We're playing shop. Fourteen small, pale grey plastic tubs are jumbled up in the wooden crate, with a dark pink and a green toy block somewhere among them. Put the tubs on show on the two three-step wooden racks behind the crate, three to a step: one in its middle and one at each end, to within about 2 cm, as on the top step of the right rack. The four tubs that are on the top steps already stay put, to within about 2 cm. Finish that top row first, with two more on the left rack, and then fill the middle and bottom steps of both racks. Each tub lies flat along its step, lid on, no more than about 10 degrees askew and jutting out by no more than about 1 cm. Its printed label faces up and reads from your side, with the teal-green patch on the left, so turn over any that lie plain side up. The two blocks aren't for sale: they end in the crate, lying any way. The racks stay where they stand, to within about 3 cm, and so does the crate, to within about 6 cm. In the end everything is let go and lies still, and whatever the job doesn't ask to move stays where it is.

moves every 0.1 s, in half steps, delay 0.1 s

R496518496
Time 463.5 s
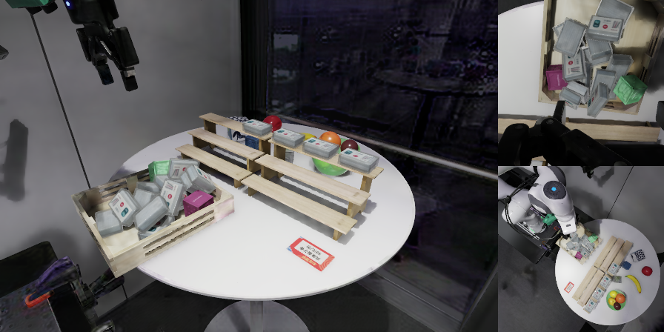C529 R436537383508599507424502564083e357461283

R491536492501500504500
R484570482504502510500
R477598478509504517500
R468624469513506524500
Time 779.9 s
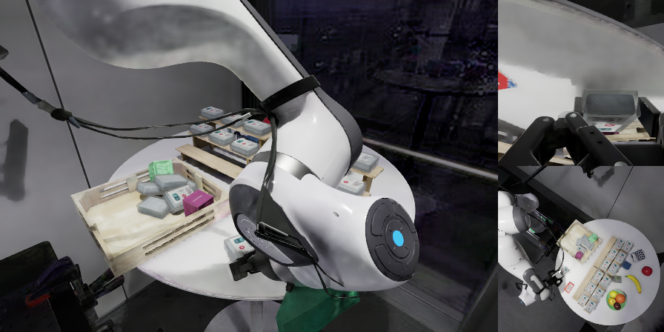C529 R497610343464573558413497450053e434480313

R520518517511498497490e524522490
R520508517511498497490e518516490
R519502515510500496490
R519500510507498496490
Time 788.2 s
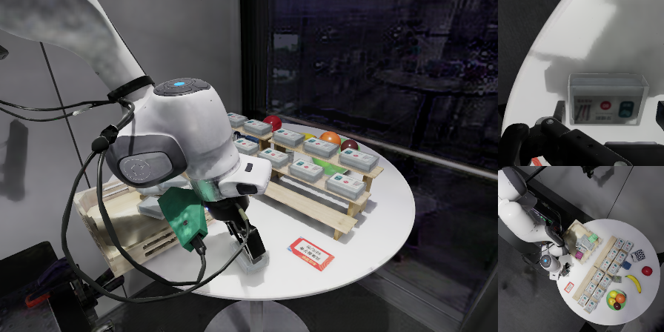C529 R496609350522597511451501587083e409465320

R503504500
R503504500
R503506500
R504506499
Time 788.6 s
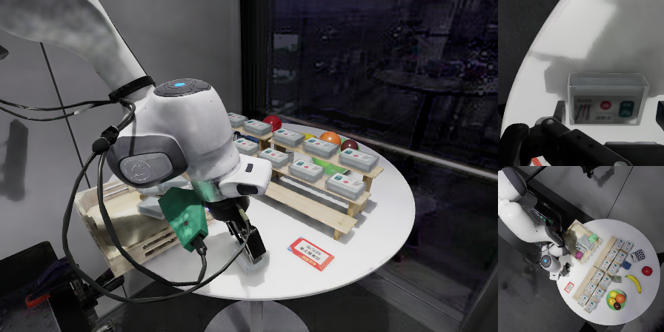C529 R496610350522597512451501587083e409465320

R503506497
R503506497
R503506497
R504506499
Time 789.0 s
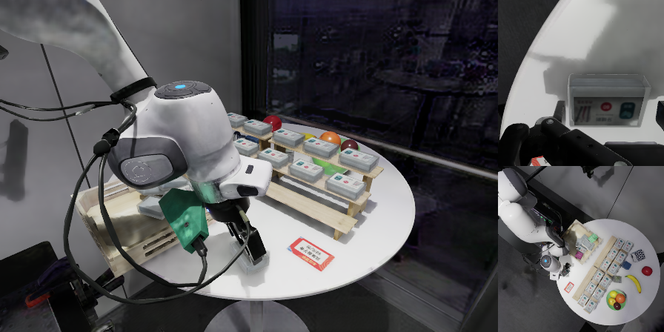C529 R496610350522597512451501587083e410465320

R504506499
R504506499
R503506500
R503506500
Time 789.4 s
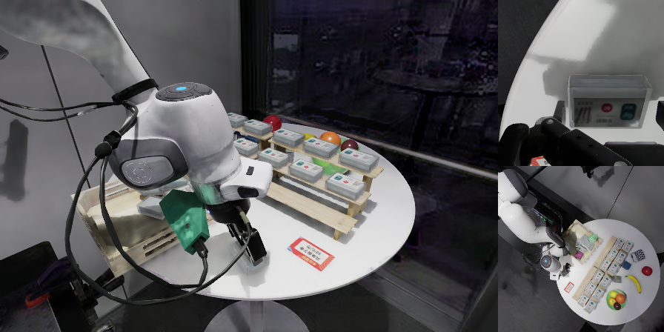C529 R496611350522597512451501587083e410465321

R503506500
R504506499
R504506499
R504510499
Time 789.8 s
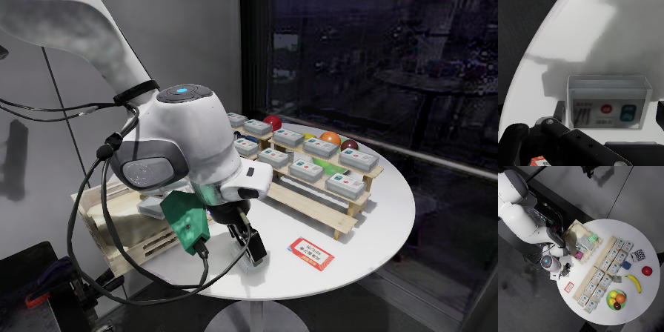C529 R496612350522597512451501587083e411466321

R506514500
R506520500
R507524501
R507518498
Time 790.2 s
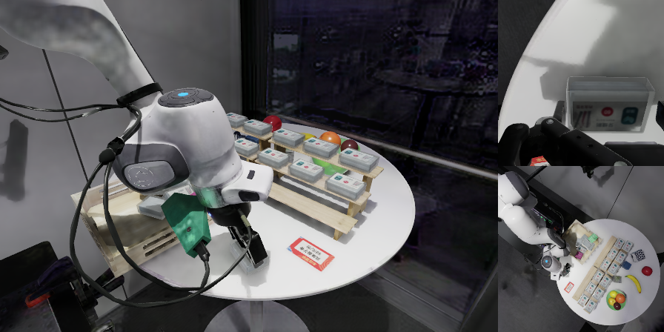C529 R497613350522597512451501587083e412467322

R507512498
R504506499
hold
hold
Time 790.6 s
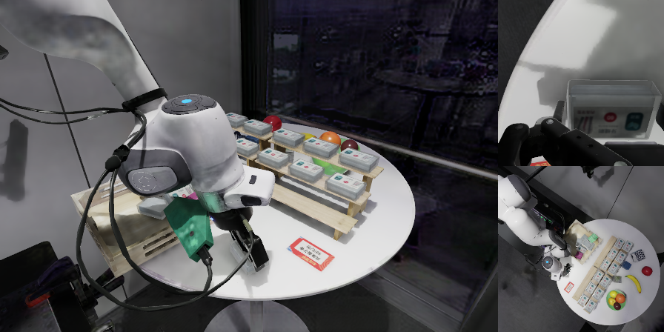C529 R497615350522597511451501587083e414468322

hold
hold
hold
hold
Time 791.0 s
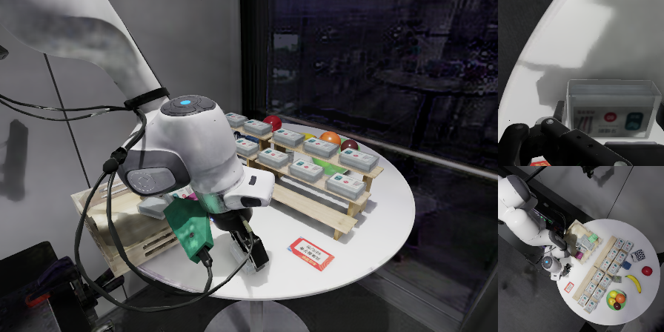C529 R497615350522597513450500587083e414468322

hold
hold
hold
hold
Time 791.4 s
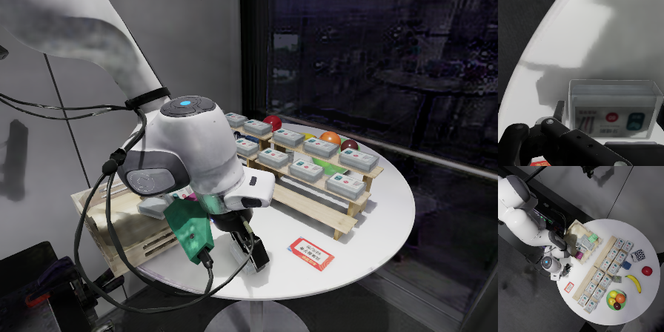C529 R497615350523597513450500586083e415468322

hold
R500500500501500501460
R500500500501500501460
R500500500500500500460
R500500500500500500460
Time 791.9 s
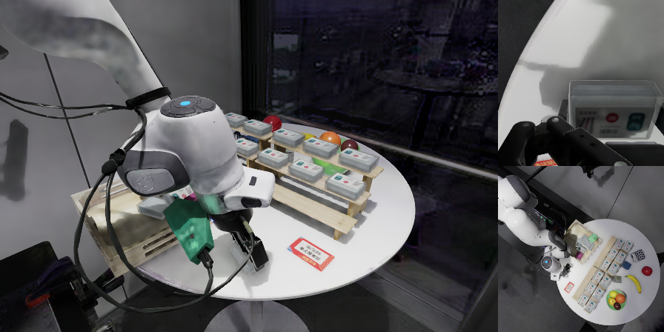C529 R497615350523597513450500587076e415468322

R500500500500500500460
R500500500500500500460
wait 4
R494482500
R490464502
R481428520
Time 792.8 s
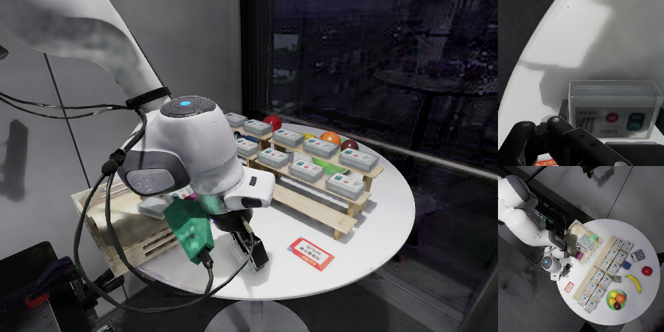C529 R498615350523597513450500587076e414468322

R470392540499498501490
R443370579501496504490
R419362608504494504490
R396382628504492504490
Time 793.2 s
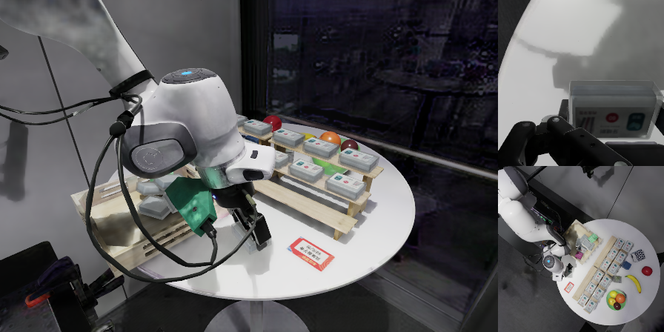C529 R497601360523596513447502585076e405463320

R384406632501490504490
R382436634499490504490
R385456637499488504490
R392472635497488503490
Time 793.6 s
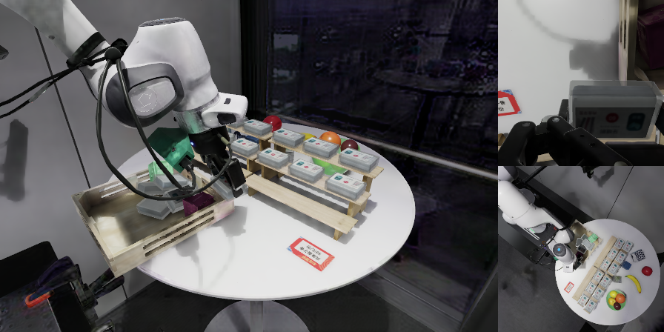C529 R484590380522596516442500582076e395460316

R404478635496488501490
R413482630496490501490
R422488627494490500490
R432498623494492500490
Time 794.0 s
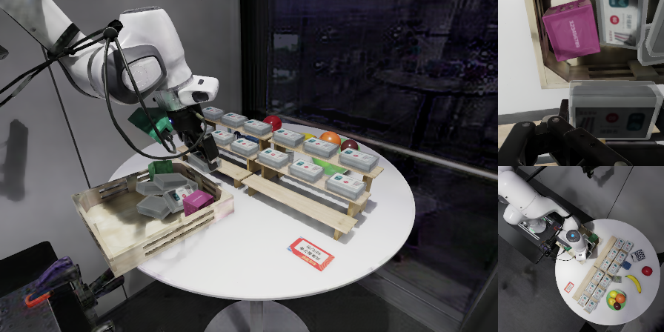C529 R467586404519596519435498576076e392460319

R437506623493492499490
R443512617493492499490
R446516614493494499490
R450516610493494499490
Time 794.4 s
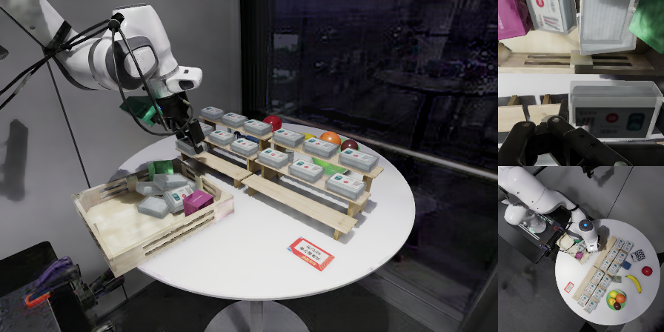C529 R456586423518596520431498572076e392462326

R452516604493496499490
R457518597494496497490
R461518593494498497490
R465522586494498497490
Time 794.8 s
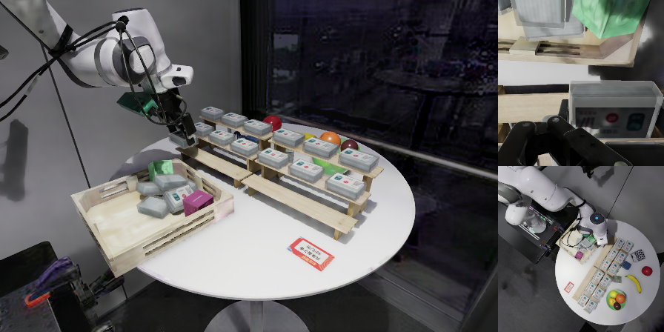C529 R448588438516596521428497569076e393465334

R472526581493500496490
R482532574493500496490
R491538569494502494490
R505542561494502494490
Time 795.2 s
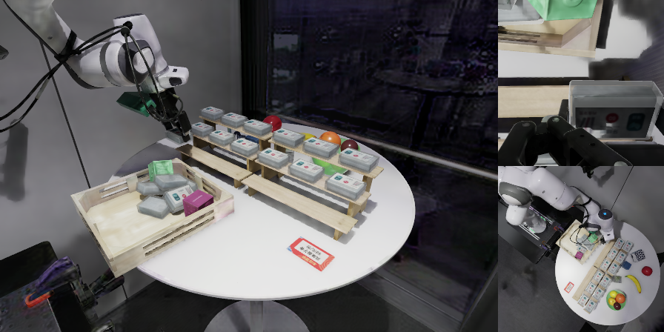C529 R443591448515597521426497568076e394469341

R515544553494502494490
R523542545494502494490
R528538538496504496490
R526534531496504496490
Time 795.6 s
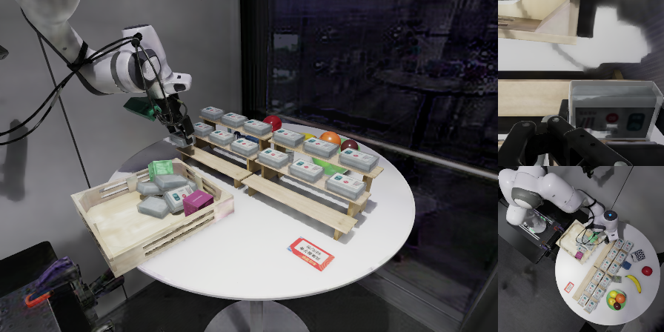C529 R444598456515597520426498567076e397475349

R526530522496504496490
R524524515496504496490
R523520508496504496490
R518512504496502496490
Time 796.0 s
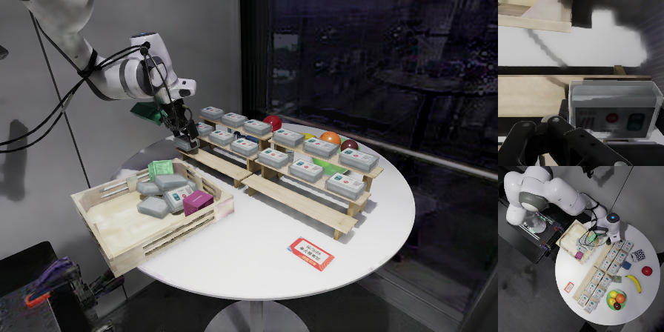C529 R446601459515597520426498567076e398478353

R516506501496502496490
R511502500497502494490
R510500498497502494490
R510500498497502494490e506502500
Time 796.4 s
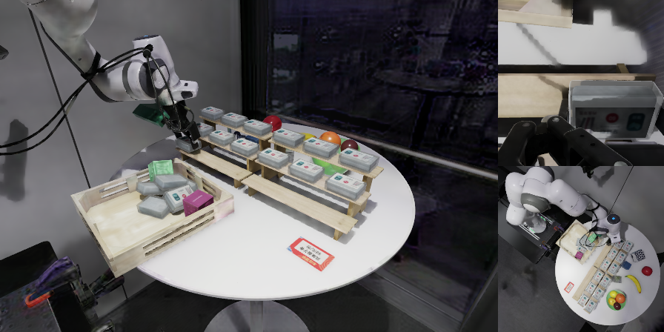C529 R447603460515597520426498568076e399480354

R510500498497502494490e506502500
R508500497
R503502500
hold
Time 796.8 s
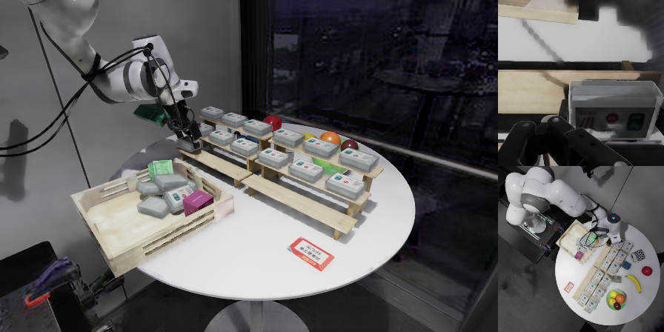C529 R448602459518597519427500568076e399480354

hold
hold
hold
hold
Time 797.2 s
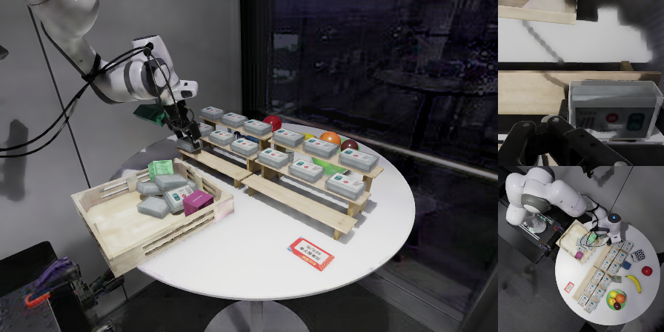C529 R448603460518597518427501568076e400480354

hold
hold
hold
R499500499500500500514
R499500499500500500508
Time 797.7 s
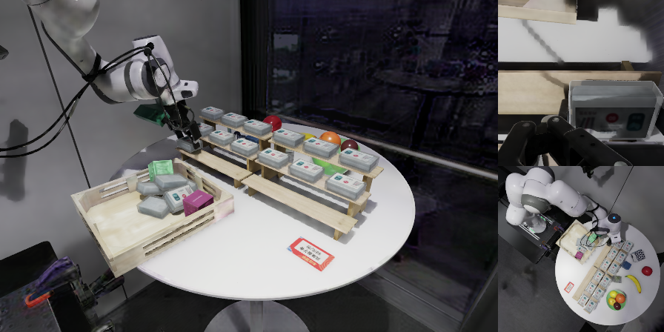C529 R448603460518597518427501568076e400480354

R499500499500500500508
R499500499500500500505
hold
hold
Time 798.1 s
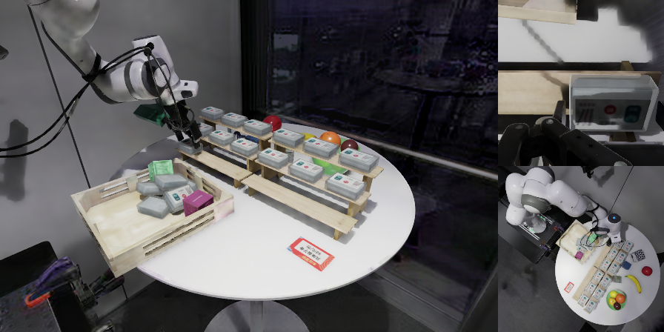C529 R448603460518597518427501568083e400480354

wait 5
R497482492
R494464486
R494440475497492500500
R494418463493486502500
R499418432487464502500
R504428404483446503500
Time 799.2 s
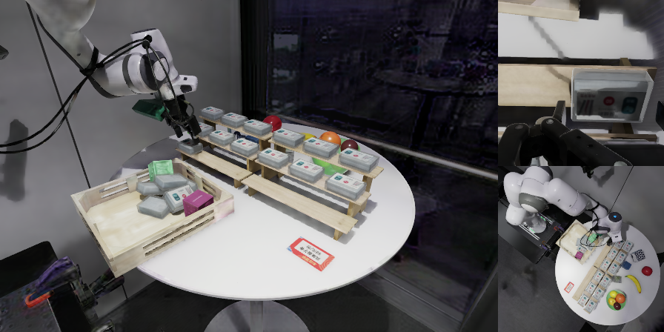C529 R448597459518597517425502566083e399477351

R506446375479426507500
R504460360476414510500
R500466356476402513500
R496468360476398516500
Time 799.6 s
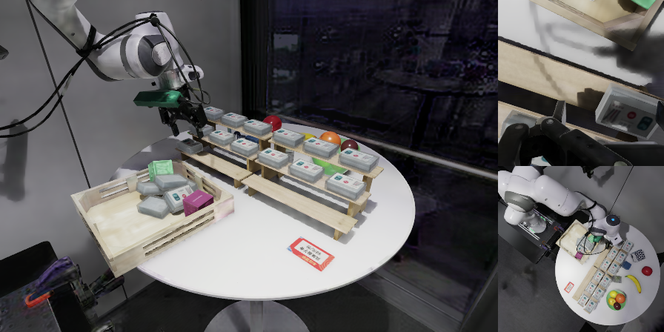C529 R452590442511599509404508529083e400470341

R493468366479394519500
R491468371482394522500
R491468371488394524500
R491468371491396527500
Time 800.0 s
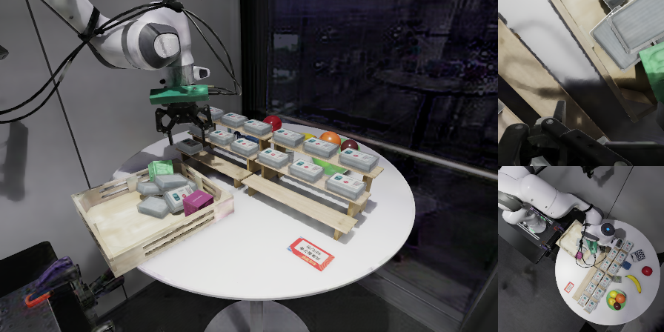C529 R455587425501600499402501481083e401467333

R491470371493404527500
R492470373498412526500
R487474390500432523500
R484480404503448520500
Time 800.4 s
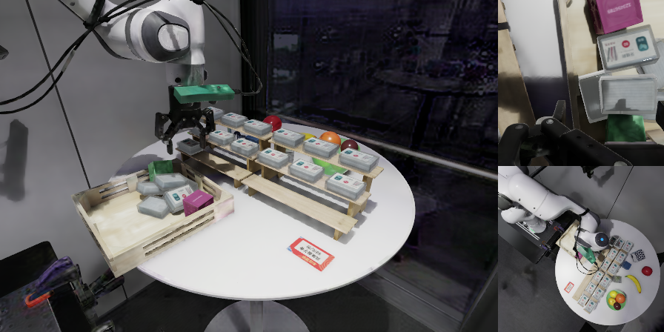C529 R458584407492599490422488439083e400464327

R478496434506468514500
R474510458507480510500
R473510476507490507500
R476504491509494505500
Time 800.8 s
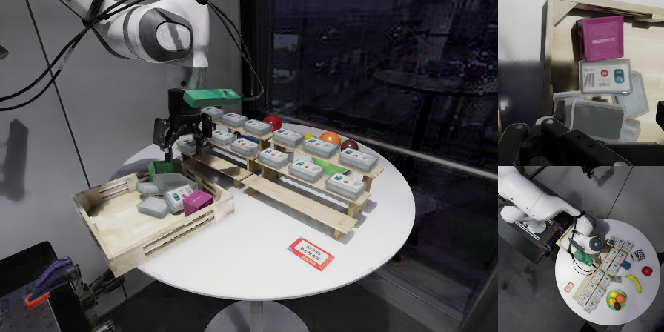C529 R457585396488598486434482427083e398462324

R483498497510496504500
R486494503510496504500
R486492503511496503500
R486492503511498503500
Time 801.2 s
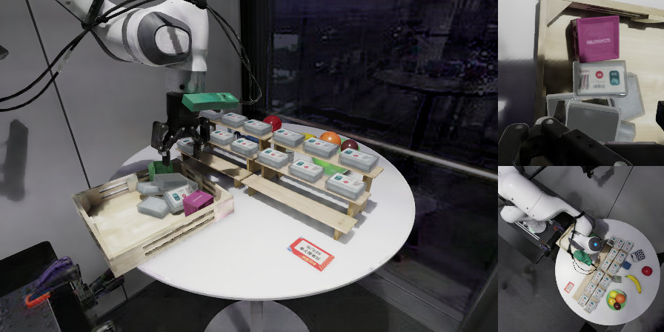C529 R456586396487598486435481426083e398462323

R489492500509498503500
R493494496507498501500
R496494496
hold
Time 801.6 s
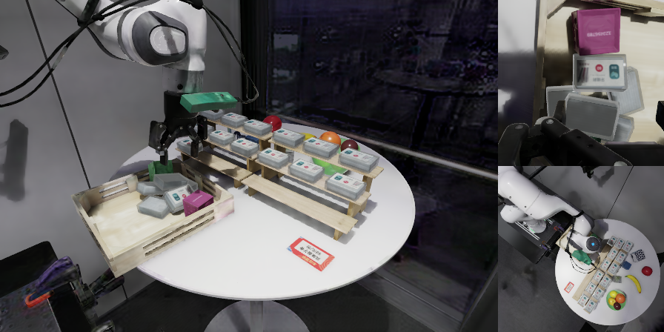C529 R455585396487599490436484425083e397461322

hold
hold
R501504504
R501504504
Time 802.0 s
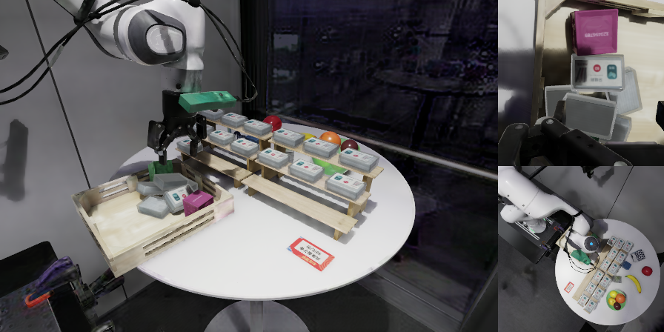C529 R455584396487599491436484424083e396461321

R501504504
R501504504
R501504504
R501504504
R501504504
R503524500
R501544496
R501572490
R501594484497500500500
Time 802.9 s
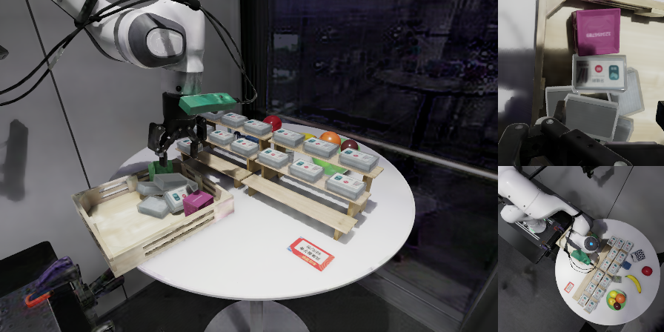C529 R455588395487599491436485425083e397462323

R500588486
R500576489
R501552493
R503534494
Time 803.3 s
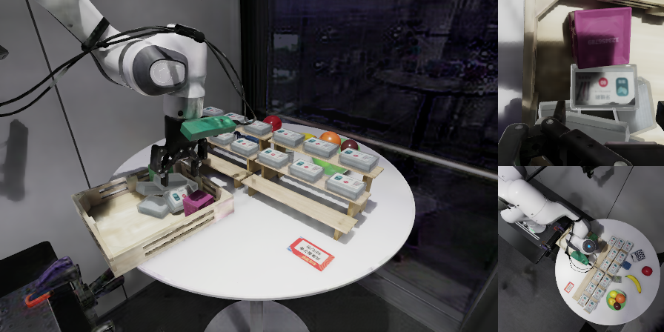C529 R454599394486599491435484425083e401463325

R504520496
R504512496
R504510493
R504510493
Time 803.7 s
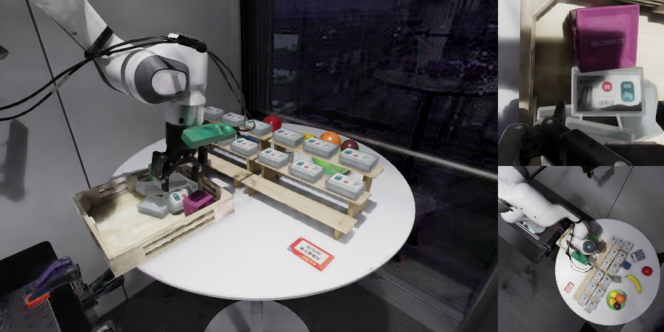C529 R454602394486599491435484425083e403464327

R504510493
R504510493
R506510494
R506512494
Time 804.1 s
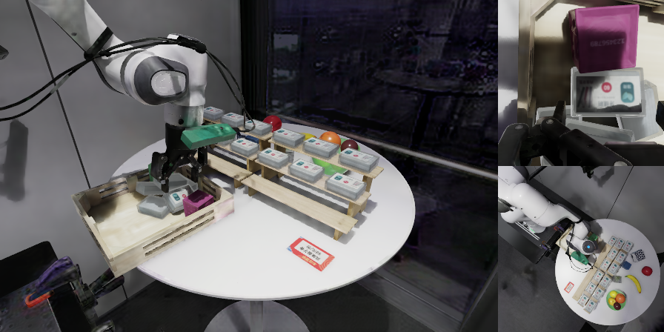C529 R454602394486599491435484425083e403465327

R506512494
R504510496
R503508497
R503506497
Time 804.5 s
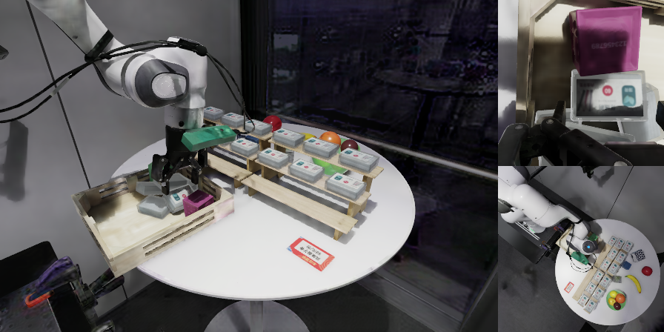C529 R454604393486599491436484425083e403465327

R503506497
R503506497
R503506497
R504506496
R504506496
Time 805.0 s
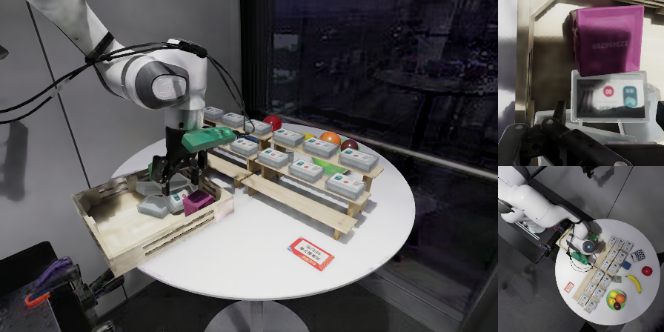C529 R454604394486599491436484425083e404465328

R504506496
R501506496
R501506496
R501510496
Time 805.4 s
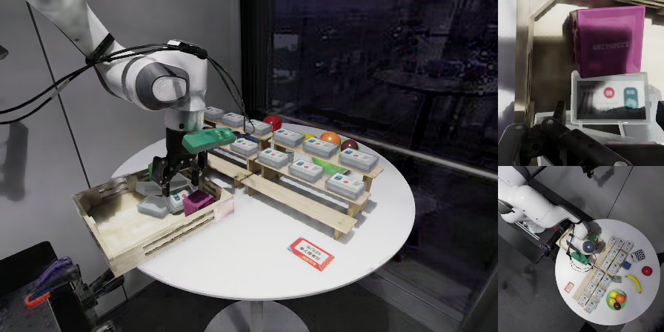C529 R454605393486599491436484425083e404465328

R501512496
R501520496
R500526494
R500530494
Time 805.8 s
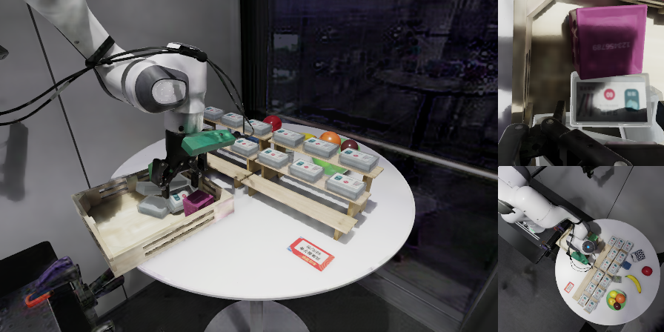C529 R453607393486599491436484425083e405466329

R500530494
R501520496
R503512497
R503504497
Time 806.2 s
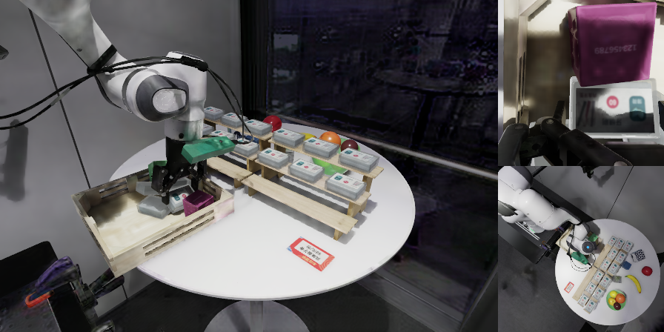C529 R453611393486599491437484424083e406467330

R504500499
R504498499
R504498499
hold
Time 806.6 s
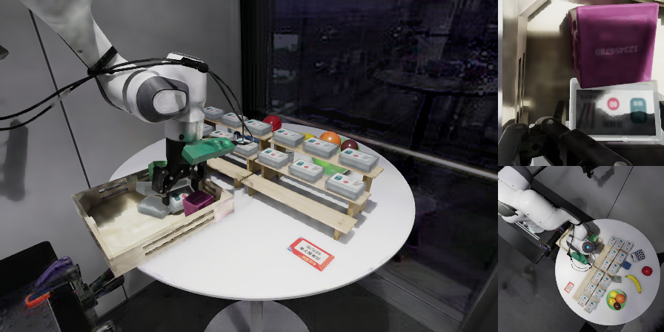C529 R453611393486599490437484424083e406467330

hold
hold
hold
hold
